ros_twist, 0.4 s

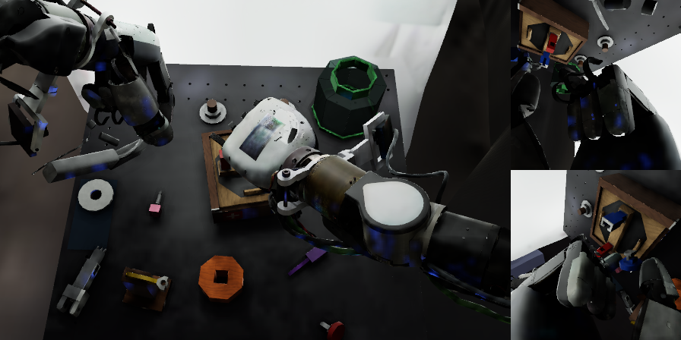R 460 -34 96, -13 40 -91, -79 -60 -15, 25, tips 40 96 66, 43 44 72, 23 74 2, 36 73 -13, 47 71 -29. L 500 87 173, -35 -71 -61, 84 6 -55, 24, tips 34 -96 76, 32 -45 78, 25 -73 17, 41 -70 5, 56 -67 -8. Camera 165 -14 701, 46 -1 -89, -2 -100 0

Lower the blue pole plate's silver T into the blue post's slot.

right_twist: {linear: {x: 0.062, y: -0.007, z: 0.031}, angular: {x: -0.17, y: -0.07, z: -0.66}}
right_gripper: {position: 0.000}
right_thumb: {thumb_x: 0.000, thumb_y: 0.000, thumb_z: 0.000}
right_index: {index_x: 0.000, index_y: 0.000, index_z: 0.000}
right_middle: {middle_x: 0.000, middle_y: 0.000, middle_z: 0.000}
right_ring: {ring_x: 0.000, ring_y: 0.000, ring_z: 0.000}
right_little: {little_x: 0.000, little_y: 0.000, little_z: 0.000}
left_twist: {linear: {x: 0.000, y: 0.000, z: 0.000}, angular: {x: 0.00, y: 0.00, z: 0.00}}
left_gripper: {position: 0.027}
left_thumb: {thumb_x: 0.000, thumb_y: 0.000, thumb_z: 0.000}
left_index: {index_x: 0.000, index_y: 0.000, index_z: 0.000}
left_middle: {middle_x: 0.000, middle_y: 0.000, middle_z: 0.000}
left_ring: {ring_x: 0.000, ring_y: 0.000, ring_z: 0.000}
left_little: {little_x: 0.000, little_y: 0.000, little_z: 0.000}
